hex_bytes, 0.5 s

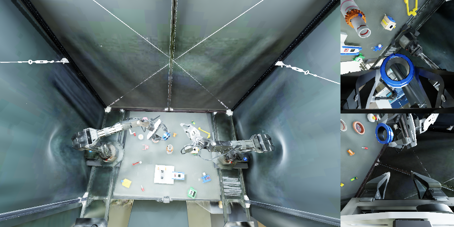R 117 844 304, -66 41 63, -38 -90 19, 63. L 3 942 278, 80 55 -22, 56 -56 62, 54. Camera 1252, 3 90 43, 100 -3 0

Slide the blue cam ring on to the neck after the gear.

9EE78681B73088B7D60006F88A97C96F26C16FF582
